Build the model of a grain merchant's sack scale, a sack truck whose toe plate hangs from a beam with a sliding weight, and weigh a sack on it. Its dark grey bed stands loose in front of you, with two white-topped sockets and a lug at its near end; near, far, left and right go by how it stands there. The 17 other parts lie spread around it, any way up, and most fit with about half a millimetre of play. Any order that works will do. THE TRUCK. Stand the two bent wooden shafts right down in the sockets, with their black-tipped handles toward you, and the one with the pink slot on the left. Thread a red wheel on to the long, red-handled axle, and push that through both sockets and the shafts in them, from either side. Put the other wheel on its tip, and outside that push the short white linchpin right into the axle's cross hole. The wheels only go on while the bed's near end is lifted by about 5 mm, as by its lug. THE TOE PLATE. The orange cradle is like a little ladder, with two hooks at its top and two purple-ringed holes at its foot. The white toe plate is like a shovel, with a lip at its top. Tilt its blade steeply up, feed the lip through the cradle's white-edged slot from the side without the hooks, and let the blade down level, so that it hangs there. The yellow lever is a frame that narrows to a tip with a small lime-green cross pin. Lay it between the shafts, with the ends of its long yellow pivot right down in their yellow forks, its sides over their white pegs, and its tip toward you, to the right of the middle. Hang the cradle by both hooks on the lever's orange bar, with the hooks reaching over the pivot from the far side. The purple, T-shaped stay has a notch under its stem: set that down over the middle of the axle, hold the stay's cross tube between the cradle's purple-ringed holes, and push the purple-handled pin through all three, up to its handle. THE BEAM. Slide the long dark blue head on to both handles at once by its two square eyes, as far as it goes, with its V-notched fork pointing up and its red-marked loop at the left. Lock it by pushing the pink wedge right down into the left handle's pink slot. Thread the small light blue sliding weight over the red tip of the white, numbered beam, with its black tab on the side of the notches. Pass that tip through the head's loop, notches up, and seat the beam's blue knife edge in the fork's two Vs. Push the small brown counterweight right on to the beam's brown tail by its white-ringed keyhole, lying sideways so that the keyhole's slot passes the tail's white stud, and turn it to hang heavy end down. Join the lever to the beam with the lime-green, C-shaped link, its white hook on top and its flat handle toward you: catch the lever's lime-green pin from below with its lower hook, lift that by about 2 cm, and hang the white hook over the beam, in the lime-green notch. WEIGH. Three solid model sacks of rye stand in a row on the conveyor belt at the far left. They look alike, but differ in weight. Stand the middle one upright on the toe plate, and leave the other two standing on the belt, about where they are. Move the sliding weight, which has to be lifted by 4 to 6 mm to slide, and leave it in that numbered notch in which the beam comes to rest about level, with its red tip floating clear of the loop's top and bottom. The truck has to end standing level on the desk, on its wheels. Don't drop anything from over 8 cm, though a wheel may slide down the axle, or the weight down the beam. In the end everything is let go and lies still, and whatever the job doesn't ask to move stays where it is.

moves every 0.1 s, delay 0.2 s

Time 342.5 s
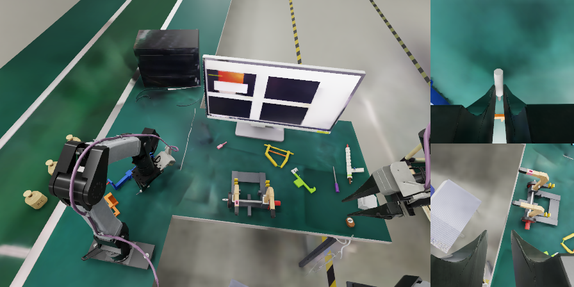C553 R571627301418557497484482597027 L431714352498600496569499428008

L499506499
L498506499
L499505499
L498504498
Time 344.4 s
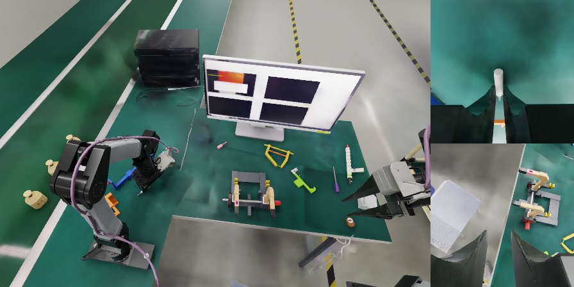C553 R571627301418557497484482597027 L430717352498600496569499428009

hold
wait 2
L503491502
L506483504
L507470508499500502512
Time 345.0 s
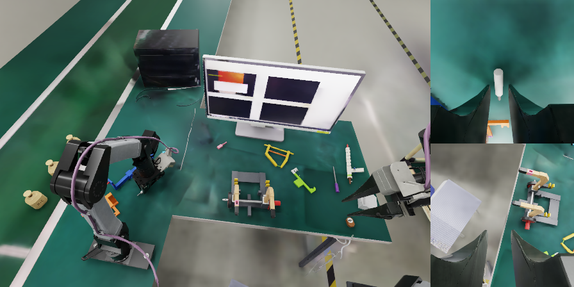C553 R571627301418557497484482597027 L430717352498600496569499428020

L507460511497500505512
L507467511495500509510
L504481510492500513500
L501497505493499512500
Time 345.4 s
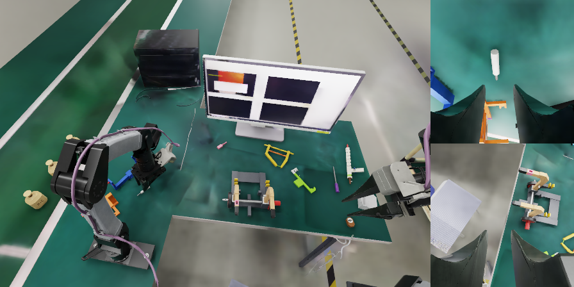C553 R571627301418557497484482597027 L432706354495599489569495428033

L499504504496499510500
L498505503499499508500
L499505503499500507500
L500505503498500506500
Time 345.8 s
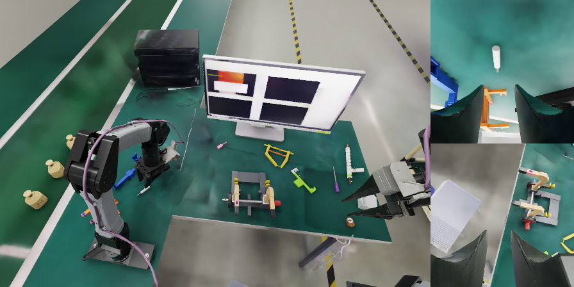C553 R571627301418557497484482597027 L433706354485597480569496428035

L500503503499500505500
L500500502500500504500
L501498502501500503500
L501497502
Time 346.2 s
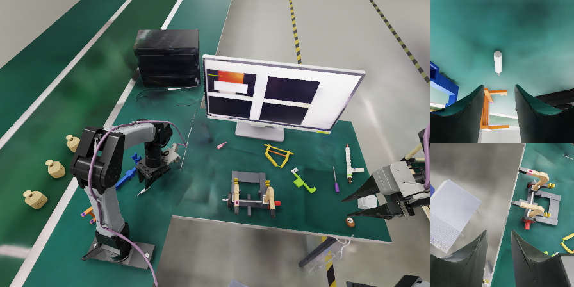C553 R571627300418557497484482597027 L433708355482596478569496428035

L501497502
L501497502
L501498502
hold
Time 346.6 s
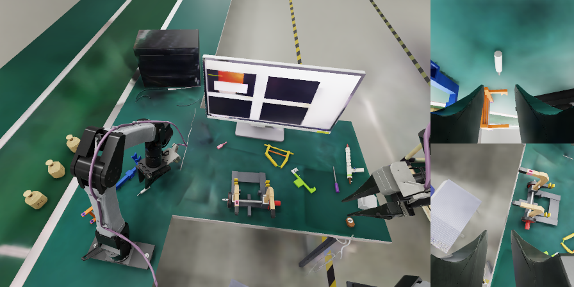C553 R571627300418557497484482597027 L433708355481596478569497428035

hold
hold
hold
L499506498
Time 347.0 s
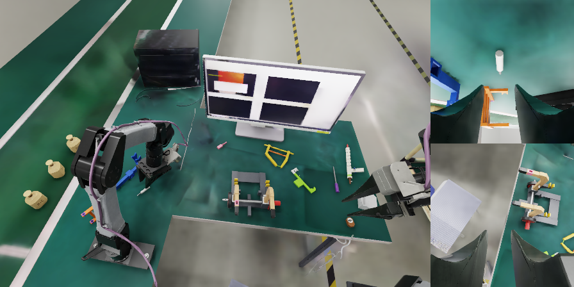C553 R571627300418557497484482597027 L433708355480596479570499428035

L497512497
L496516495
L494518490
L494515489
L494513490
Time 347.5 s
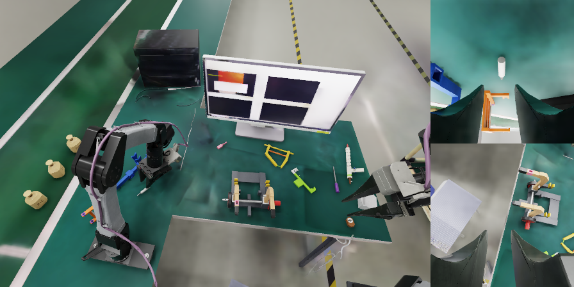C553 R571627300418557497484482597027 L433711356480596480570500428035

L494513492
L494511492
L495511491
L494512492
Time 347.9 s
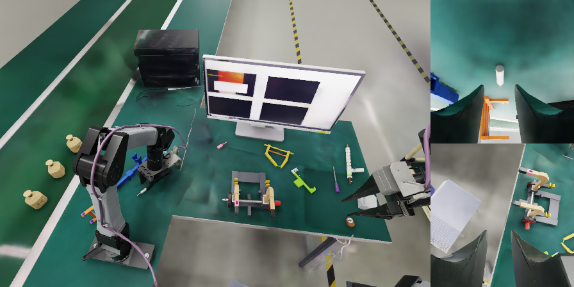C553 R571627300418557497484482597027 L433713355480596480570500428035

L494511492
L494508492
L495506492
L495505493
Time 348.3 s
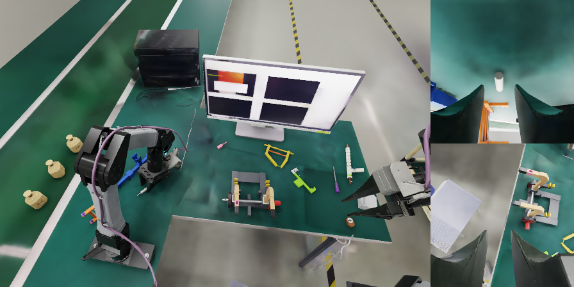C553 R571627300418557497484482597027 L433715354480596480570500428035

L495505493
L496503495
L497502498
hold
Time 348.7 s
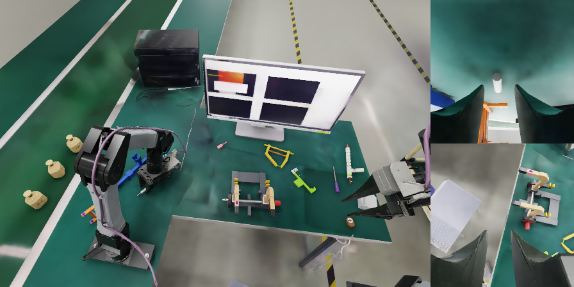C553 R571627300418557497484482597027 L432716353479595478570499428035

hold
hold
hold
hold
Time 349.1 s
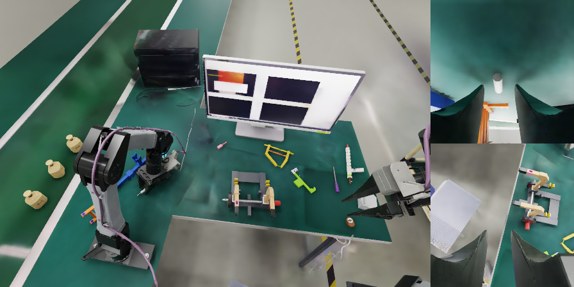C553 R571627300418557497484482597027 L431716353479595478569498428035

L500500500500500500465
L500500500500500500465
L500500500500500500485
L501500500500500500493
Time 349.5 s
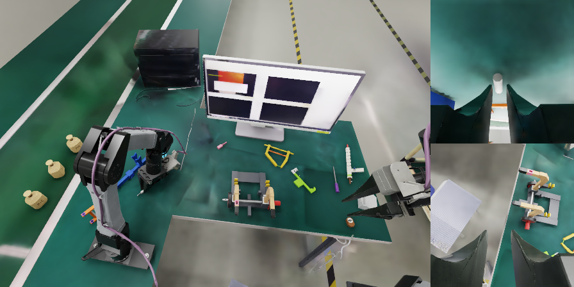C553 R571627300418557497484482597027 L431717353479595478569498428008

L501500500500500500493
L500500500500500500493
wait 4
L500488500
L500477499
L512469503505500495493
L525464512514500489493
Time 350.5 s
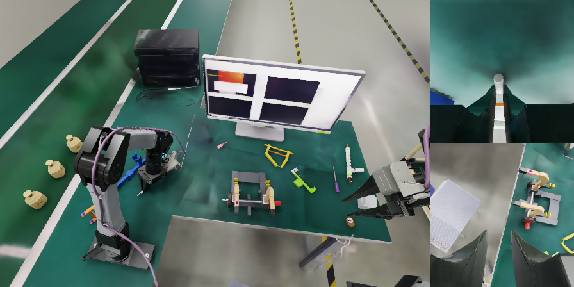C553 R571627300418557497484482597027 L430715351478594474569496428008

L537467516519500483493
L547474512520501479493
L550480507517501476493
L550483498514502476493
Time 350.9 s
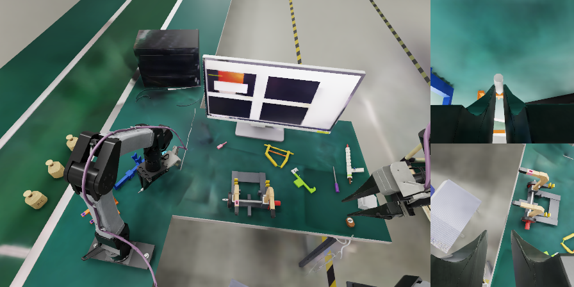C553 R571627300418557497484482597027 L437708354489599489567500426008

L550482495512502475493
L550481493511503475493
L550480493510504474493
L551481493510506474493
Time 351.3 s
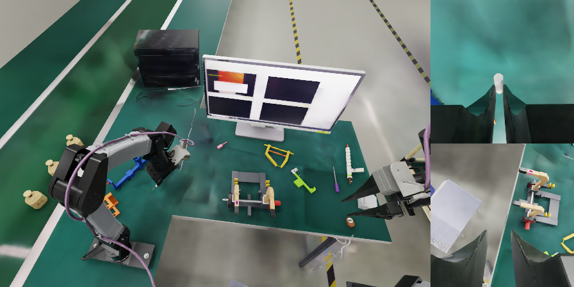C553 R571627300418557497484482597027 L450705354511599505564497423008

L552482494509507474493
L552483493508508474493
L551483492506509474493
L551483491506510474493
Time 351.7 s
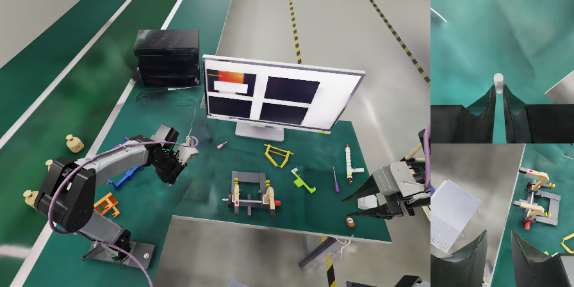C553 R571627300418557497484482597027 L462703354532593515558493419008

L551483490505512475493
L550484488505513475493
L549485487504514476493
L547486485503515477493
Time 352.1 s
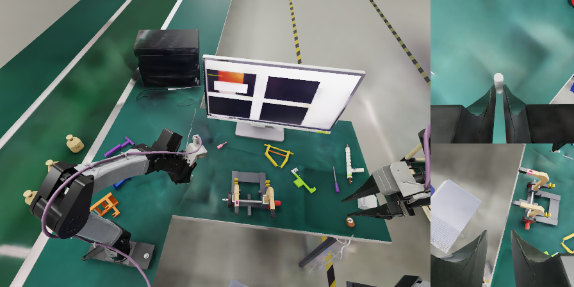C553 R571627300418557497484482597027 L478702355558579520545489412008

L546488483503516477493
L544493480502518479493
L540497475500519481493
L537496473500519481493
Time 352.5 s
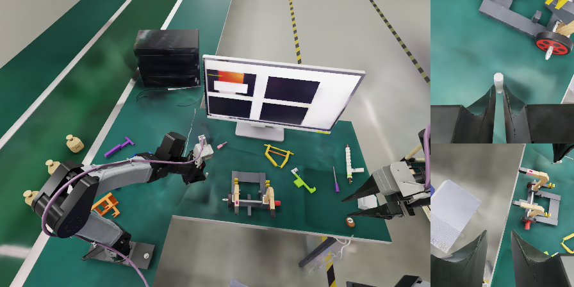C553 R571627300418557497484482597027 L492700356578559518530490405008

L533494469501520482493
L528494466500520484493
L520496471498516489493
L515497472498514491493
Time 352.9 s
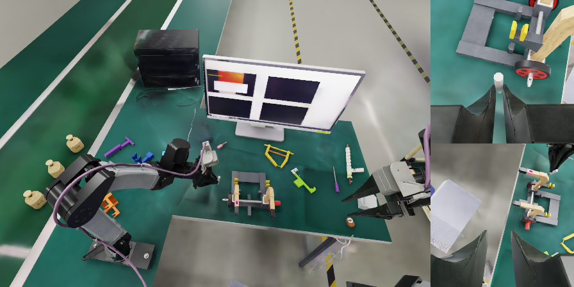C553 R571627300418557497484482597027 L502699351591542508511494401008

L514497474499513491493
L512498476499512492493
L508503480497510495493
L505506484497507497493
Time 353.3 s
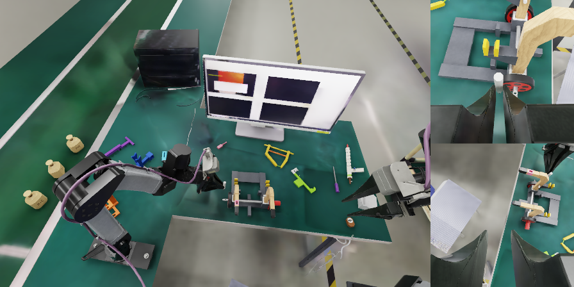C553 R571627300418557497484482597027 L507699347595533499501496400008

L504507486497506498493
L503507487497505499493
L503506488498505499493
L504505488498505498493
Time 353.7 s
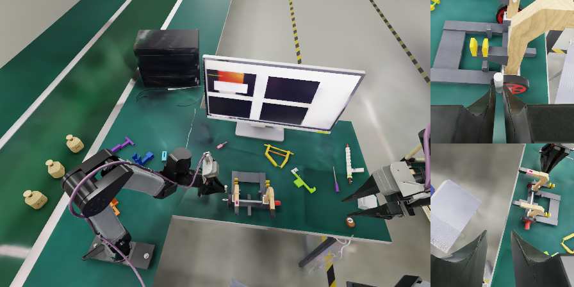C553 R571627300418557497484482597027 L507702345595531496498495400008

L504503489498505498493
L503501489497504499493
L503498490498504499493
L503497491498504499493
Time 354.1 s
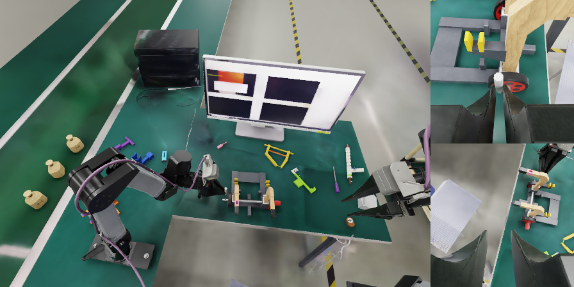C553 R571627300418557497484482597027 L507705345595531495497495400008

L503497491498504499493
L503496491498504499493
L503497493499503499493
L502497496
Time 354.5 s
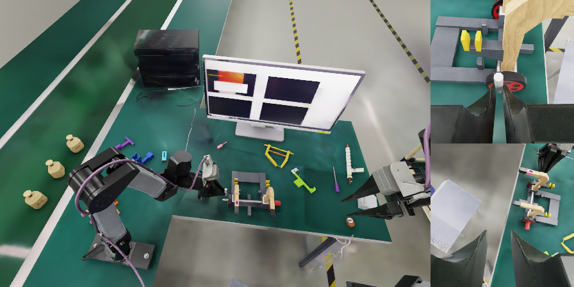C553 R571627300418557497484482597027 L507704344595531494496495400008

L501497498
L500497500
L500498500
L500498500
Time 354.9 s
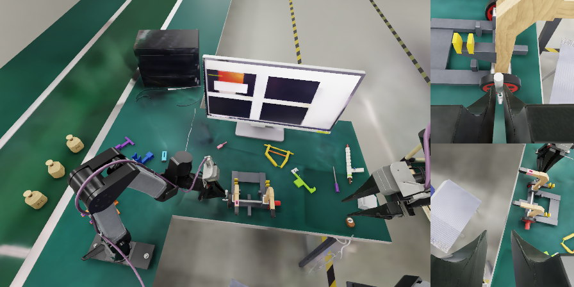C553 R571627300418557497484482597027 L508704342595530492493493400008

L500498501
L500498501
L500498501
L500498501
L500498501
L500498501
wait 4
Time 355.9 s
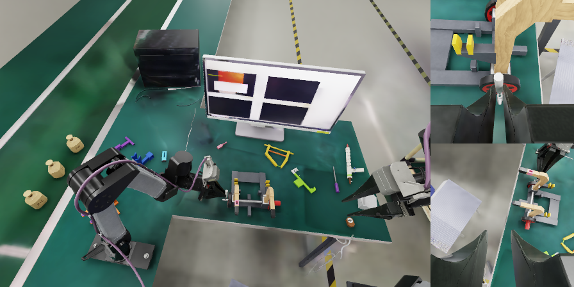C553 R571627300418557497484482597027 L508704342595530492493494400008

hold
L499501501
L498503501499499501493
L498503501
L498503500
L499502501
L499502501
L498502501
L498502501
L499502501
L499502500
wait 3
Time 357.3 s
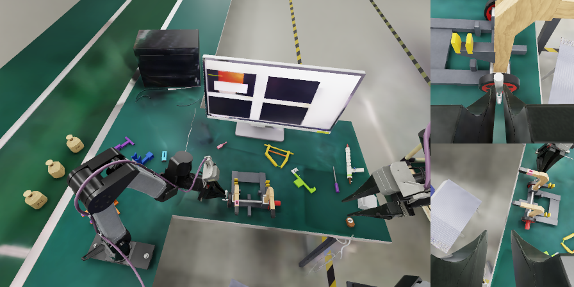C553 R571627300418557497484482597027 L507704342595530491493493400008

hold
L500502501
L500503500499500500493
L500504500
L501505500498500501493
L501508500
L501509501
L500509501
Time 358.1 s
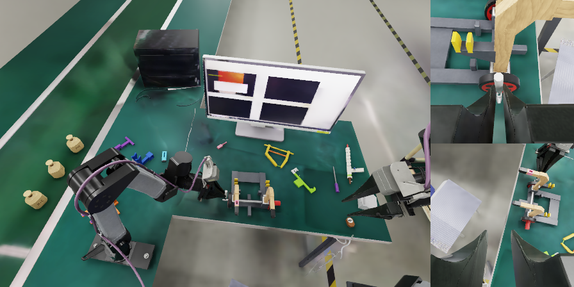C553 R571627300418557497484482597027 L507704342595530492494493400008

L501507501
L501506501
L501506501
L501506501
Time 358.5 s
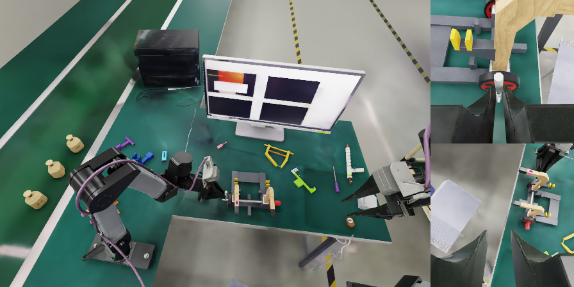C553 R571627300418557497484482597027 L507705342595531492494492401008

L501504501
L501502500
hold
hold
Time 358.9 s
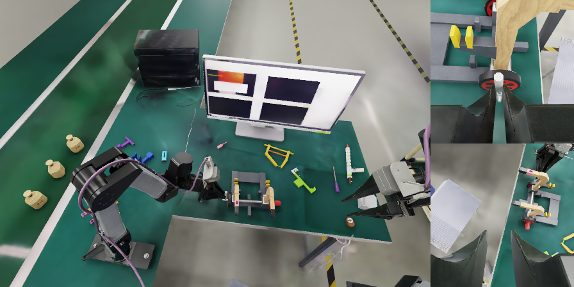C553 R571627300418557497484482597027 L507706342595531492494491401008

hold
hold
hold
hold
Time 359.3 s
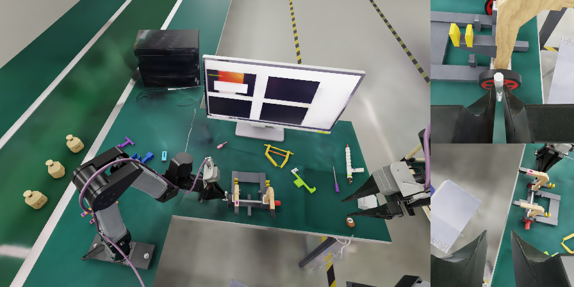C553 R571627300418557497484482597027 L507707342595531492494491401008

L501502499
L501504498501499500493
L501505498502498499493
L500506499502497499493
L499509498502496500493
L499509499502496501493
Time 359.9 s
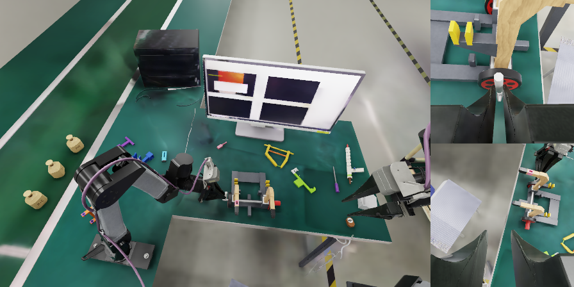C553 R571627300418557497484482597027 L508708342595530492495491401008

L500507498502497501493
L499504499502497501493
L499503499
L499502499
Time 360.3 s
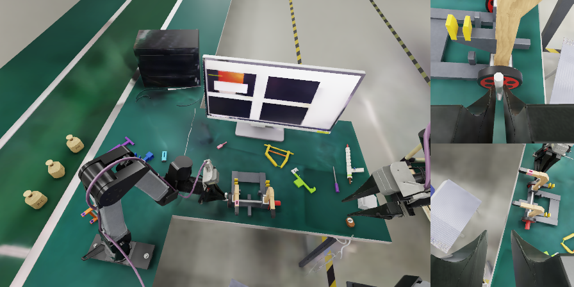C553 R571627300418557497484482597027 L508709342595530494496492400008

L499502500
hold
hold
hold
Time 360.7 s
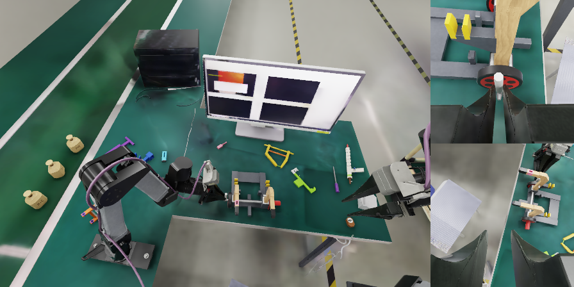C553 R571627300418557497484482597027 L508709342595530495497493400008

hold
hold
R495503513500502500500 L500501499500500501514
R490505525499503500500 L500501499500500501512
R485509536498505500505 L495497500500500500509
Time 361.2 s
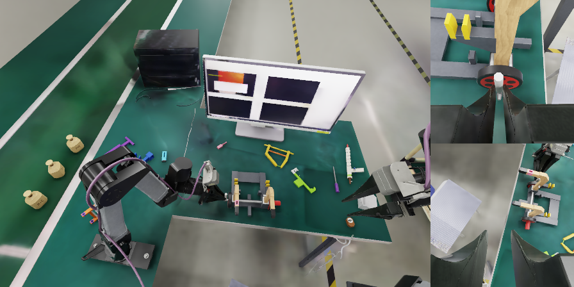C553 R570627301418557497485482597027 L508710342595530496498493400009

R485511541498506500505 L490491503
R486509540498506501500 L488486503
R488510540498507501500 L485477506503501496500
R488510541498507501500 L483472505504502495500
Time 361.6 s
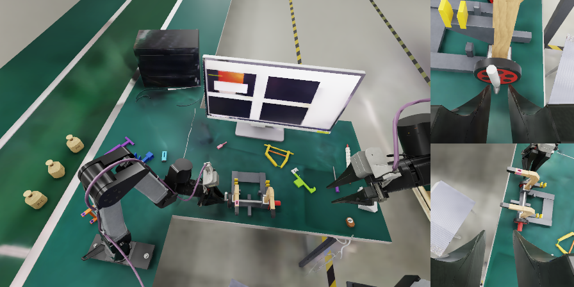C553 R565632313418557500488484598031 L505711341594534497500491400019

R489511541497507501500 L481470504504502495500
R494507529498505501500 L488476502504503495500
R495507529499505501506 L490471505506502493500
R495506533500505502506 L488467507507501493500
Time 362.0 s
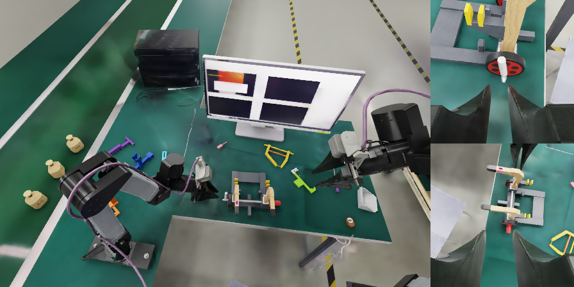C553 R562637326418558503494487599031 L500704344595531501503494400019

R493511540499506502500 L485459510509499492500
R495509530498505501500 L490468506508500493500
R496510529498505501500 L490470505508500493500
R496509533499506502500 L487469505508499493500
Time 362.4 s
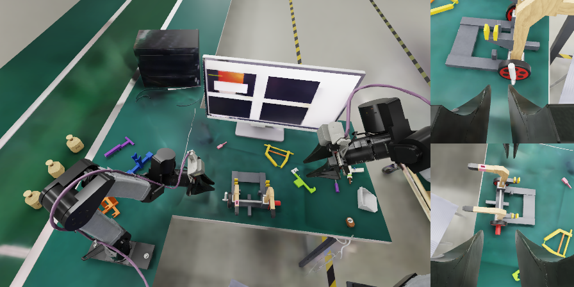C553 R560642336418557506498488599037 L497695348597525506506501400019

R497513540499507502500 L484459508510498492500
R499511529498505501500 L489468505508500494500
R500512529498505501506 L489472502507500495500
R499511533499505502506 L487471502507499495500
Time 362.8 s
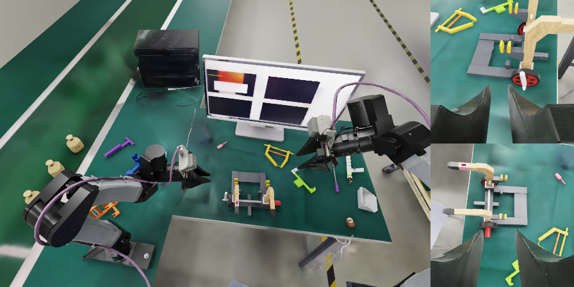C553 R559648345418557509503489599037 L493686350598518513511510401019

R499517540499506502500 L483463503510498493500
R500514529498505501500 L488473500507500495500
R501514528498505501500 L489480498505501496500
R502514531499505502500 L490482498504500497500
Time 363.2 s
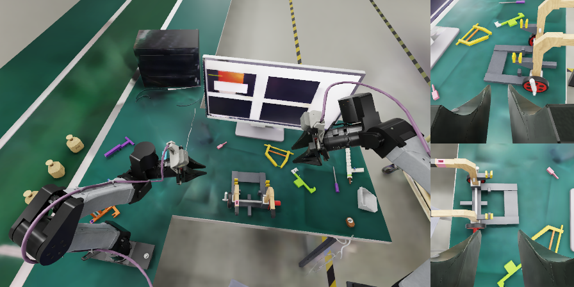C553 R559653354418557512507489599043 L490678352598512518516517403019

R503519539499506502500 L488478498505500496500
R503516529498505501500 L491483497504501497500
R503517527498505501507 L494490497
R504515530499505502507 L497496496
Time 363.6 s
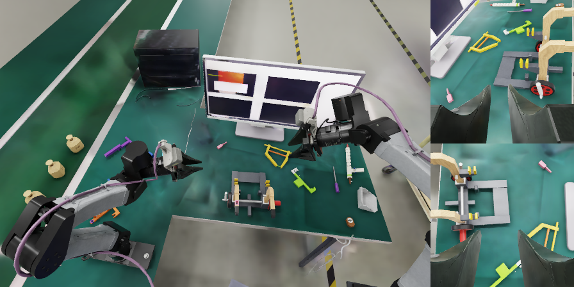C553 R559661364419557515512492599043 L487672353598507521519523404019

R506522537499506502500 L498497497
R506519528498505501500 L498497497
R506520526498505501500 L498497497
R506518529499505502500 L498497497
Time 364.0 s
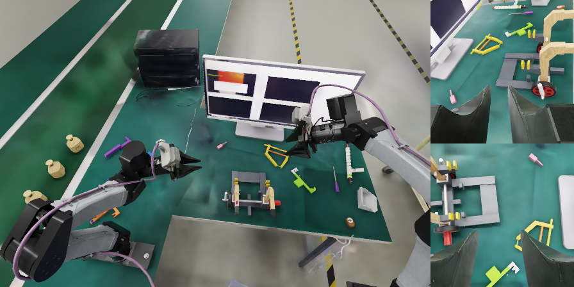C553 R561669372419557518517493598049 L486671353598506521519523404019

R509525534499506502500 L499497498
R509521526497505501500 L500499499
R509522524497505501500
R509521527499505502500
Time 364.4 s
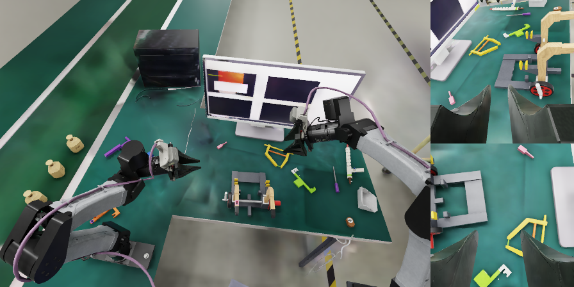C553 R563676380420556521521494598049 L486671352598506519517522404019

R511526533499506502500
R510521524498505502500
R511523523498505502500
R511523524499505502500
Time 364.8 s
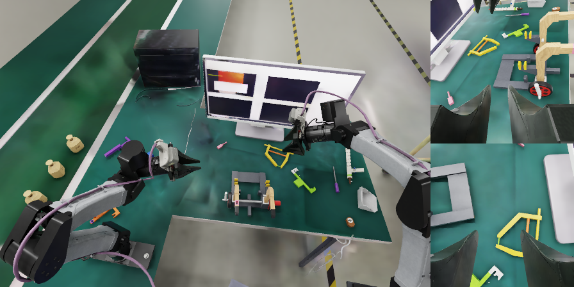C553 R565685387421556524525495597049 L486671352598506519517522404019

R514532527497506502500
R512528520496505501500
R513526519497504501500
R511519520500504502500
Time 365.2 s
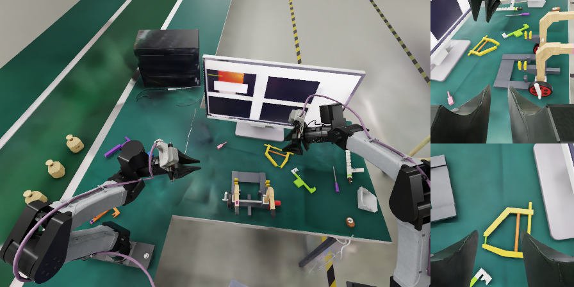C553 R569694393421556526530497595049 L486671352598506519517522404019

R512520522500504502500
R512521519498504502500
R510516514499503501500
R508511512500503502500
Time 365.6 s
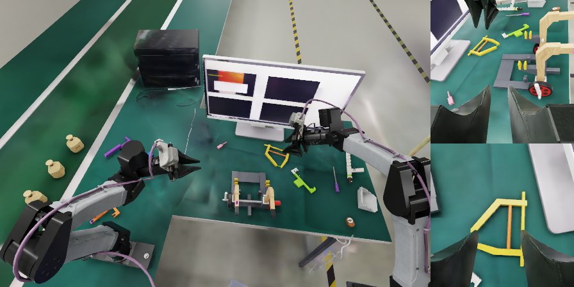C553 R571701397422556528533498594049 L486671352598506519517522404019

R507507512500503502500
R508510510499503501500
R509514509498503501500
R508512510
